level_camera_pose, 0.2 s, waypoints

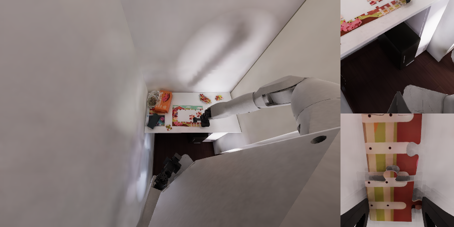R 303 963 359, 1 100 -2, 2 2 100, 54. L 47 801 59, 47 63 62, 79 1 -61, 0. Base. Head -38 65. Camera 983, 0 90 43, 100 0 0
R576741340501600498502502600054 L512700265547563562579501439000 B500500500 E500500

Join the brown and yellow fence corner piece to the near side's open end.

R576741340501600498502502600049 E500499
